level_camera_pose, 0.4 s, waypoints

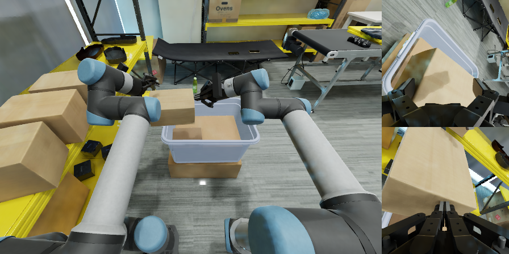R 26 431 609, -77 52 37, -3 -60 80, 1. L -185 399 607, 38 68 63, 64 -69 35, 85. Camera 1240, -1 72 69, 100 2 0
R506608402423552537497440580001 L454600402538568563564431535085

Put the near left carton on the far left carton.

R491582386415547523487439578000 L441573379534561571559427534085
